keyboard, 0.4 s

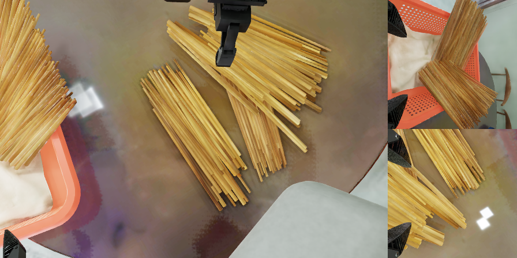R 47 885 369, -15 99 -7, -2 7 100, 92. L -360 786 -17, -26 59 77, 95 2 31, 92. Camera 989, 0 98 21, 100 0 0

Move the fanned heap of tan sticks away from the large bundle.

R> d5 w17 e9
